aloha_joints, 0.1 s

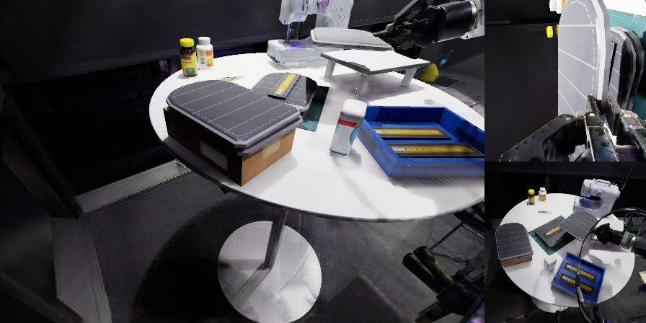R joints -21 24 -9 -120 93 110 134, 636 -111 161, 65 69 -31, -24 -20 -95, 15. Camera 289 508 273, 64 -44 -63, -54 -84 4
[-0.373, 0.413, -0.150, -2.097, 1.616, 1.917, 2.333, 0.17]

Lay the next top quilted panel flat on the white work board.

[-0.383, 0.343, -0.170, -2.206, 1.749, 2.020, 2.263, 0.00]
